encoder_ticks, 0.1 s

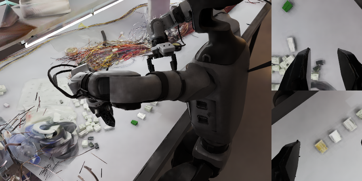R joints -97 -64 110 8 42 -36 72, 198 -104 92, -47 36 -80, 60 80 1, 79. L joints -131 87 -143 3 -30 -42 -72, 201 213 111, -25 -24 -94, -71 70 0, 33. Camera -156 624 656, 43 -65 -63, -83 -55 0
942,1324,3296,2135,2521,1635,2863,79,553,3039,423,2086,1708,1572,1227,33

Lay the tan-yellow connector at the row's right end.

888,1145,3330,1910,2657,1871,2723,80,553,3039,423,2086,1708,1572,1227,33
